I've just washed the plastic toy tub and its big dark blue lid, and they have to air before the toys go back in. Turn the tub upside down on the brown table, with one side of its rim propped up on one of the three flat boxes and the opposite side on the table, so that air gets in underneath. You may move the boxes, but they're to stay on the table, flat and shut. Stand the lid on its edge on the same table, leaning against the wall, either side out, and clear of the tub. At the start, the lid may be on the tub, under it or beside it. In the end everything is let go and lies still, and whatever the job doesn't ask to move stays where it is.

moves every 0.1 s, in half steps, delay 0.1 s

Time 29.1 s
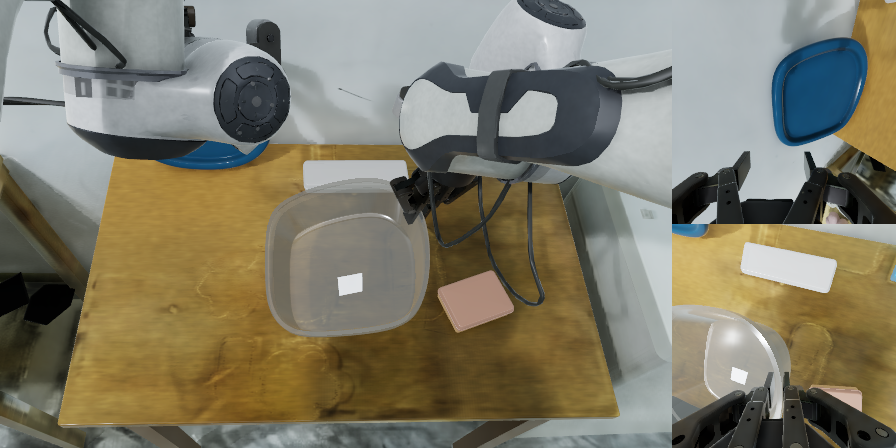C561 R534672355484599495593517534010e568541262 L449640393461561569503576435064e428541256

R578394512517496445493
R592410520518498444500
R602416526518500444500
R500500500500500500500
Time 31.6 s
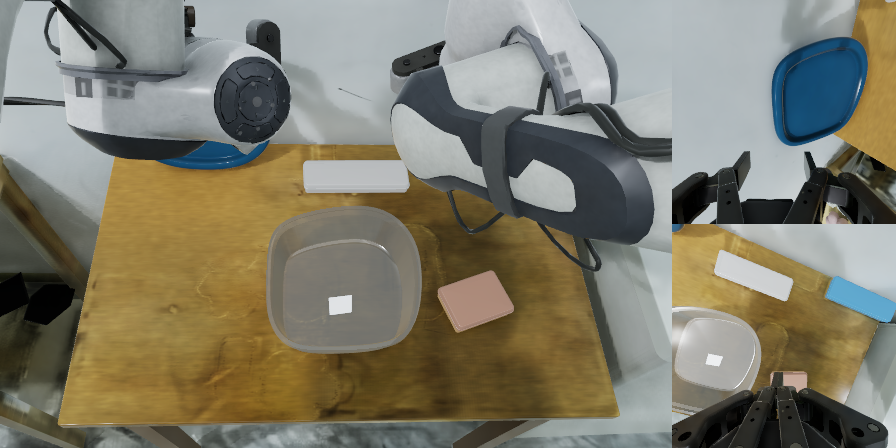C561 R543657358510599506591488540000e567541249 L449640393461561569503576435064e428541256

R493572489483508541523
R494584487479508548511
R491586488478506550528
R485584489480506551518
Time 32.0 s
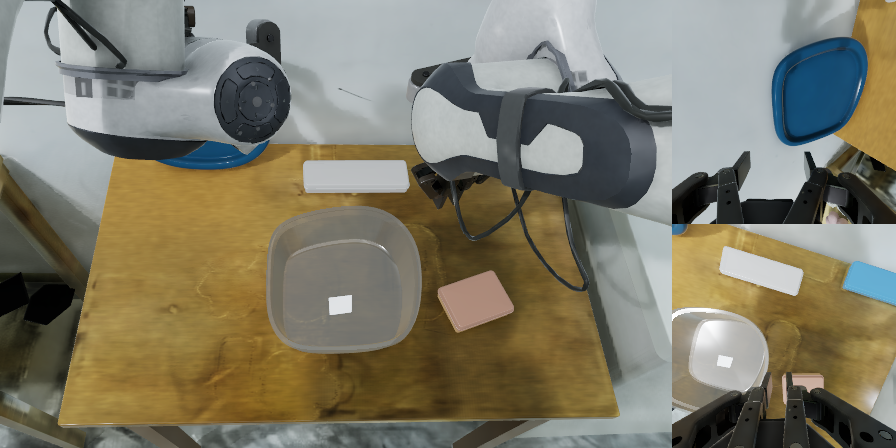C561 R543667356494600498593506535021e568541255 L449639393461561569503576435064e428541256

R477584492482506547519
R473586494485504547508
R465586494490502533500
R459584495495500520500
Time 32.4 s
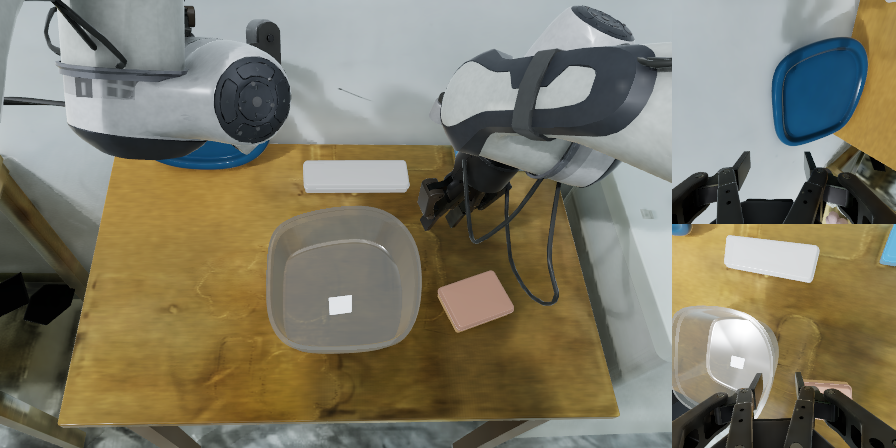C561 R543680354473596490591529529042e570542268 L449639393461561569503576435064e428541256

R455570498499498511500
R454556497502496508500
R457540499502496508500
R465528501502496508500
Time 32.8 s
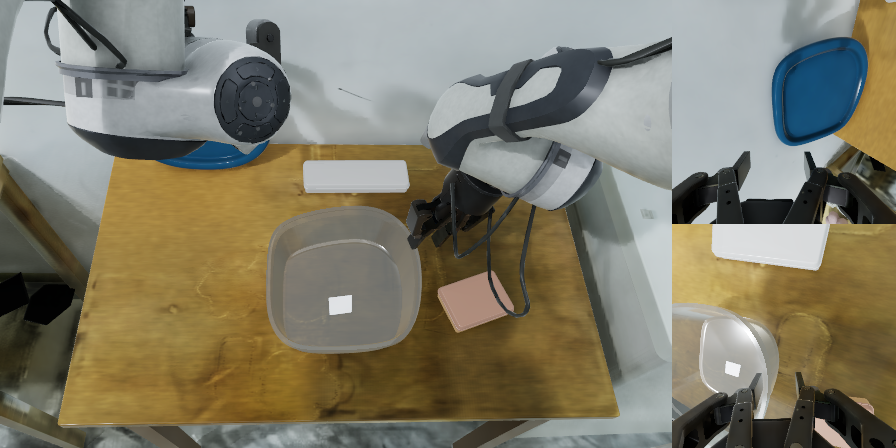C561 R539692353469594488590533527042e570545278 L449639393461561569503576435064e428541256

R470520499502498508500
R474522497501498505500
R474522497501498505500
R477522496501496505500
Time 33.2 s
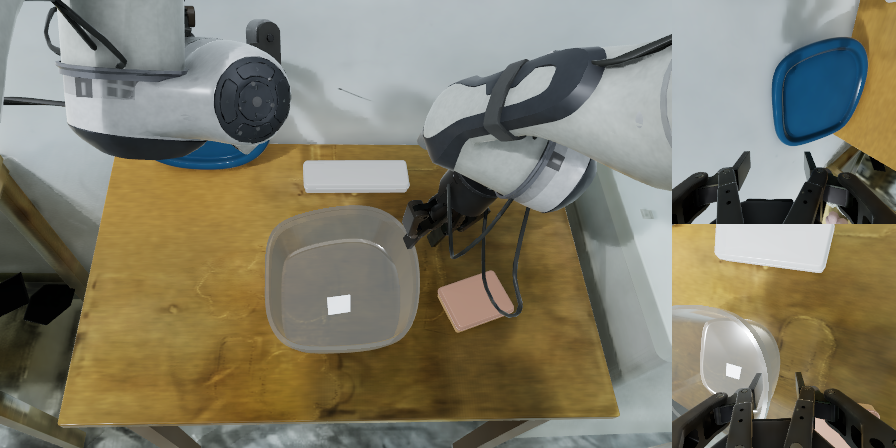C561 R538692354468594488590534528042e569545279 L449639393461561569503576435064e428541256

R475522495501496505500
R477522496
R477522496
R478522494
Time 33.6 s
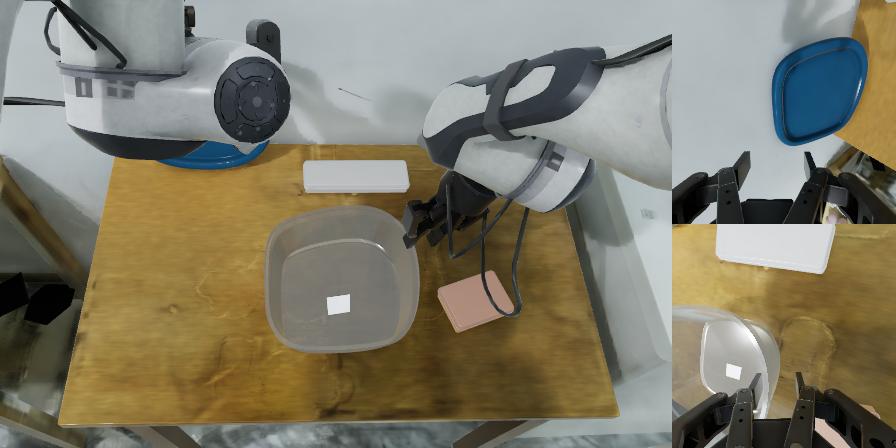C561 R538692354468594489590534528042e569545279 L449639393461561569503576435064e428541256

R478524494500498504460
R478524494500498504460
R476524493500498504460
R478526490500496504473e493508521
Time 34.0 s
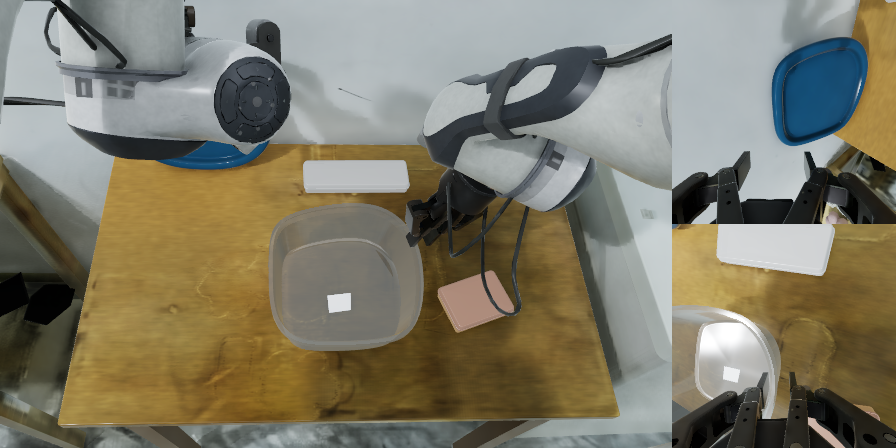C561 R538692355468594489590534528020e569545279 L449639393461561569503576435064e428541256

R476528486498496503487
R477526487
R477500487498496499500
R477474487501496494500
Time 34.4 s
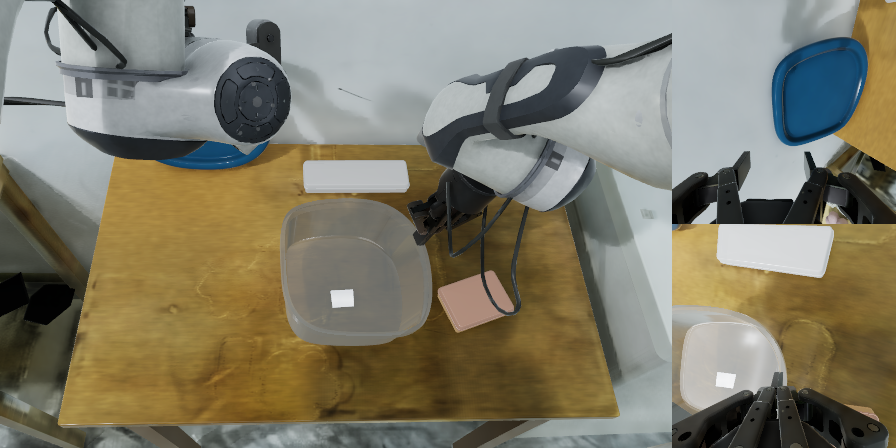C561 R538692355468594490590534528000e569545279 L449639393461561569503576435064e428541256

R480442486503496486500
R482410487506496481500
R490374490510494474500
R499346490512494470500
